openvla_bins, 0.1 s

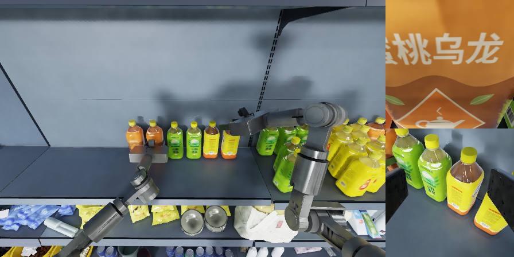R 147 -16 678, -49 5 87, 82 -31 48, 65. L -198 75 899, 0 -33 95, 100 1 1, 74. Base. Head 0 34. Camera 653, 0 -83 -56

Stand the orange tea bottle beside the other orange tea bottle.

128 128 128 128 128 128 178 128 128 128 128 128 127 246 128 128 128 128 128
